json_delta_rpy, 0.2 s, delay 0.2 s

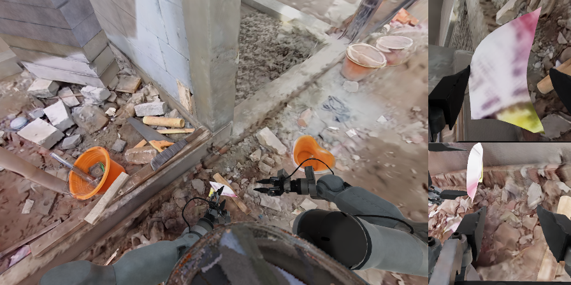R 222 -366 336, 72 55 -42, 39 -82 -42, 50. L 299 -230 323, 32 -86 -40, -45 23 -86, 77. Camera 112 0 1235, 39 -36 -85, -67 -74 0

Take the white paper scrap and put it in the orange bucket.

{"right": {"position": {"x": -1.4, "y": 9.6, "z": 3.4}, "rotation": {"roll": 0.7, "pitch": -1.3, "yaw": 0.4}}, "left": {"position": {"x": 0.1, "y": 0.3, "z": -0.7}, "rotation": {"roll": 0.1, "pitch": 0.1, "yaw": 0.0}, "grip": 0.39}}
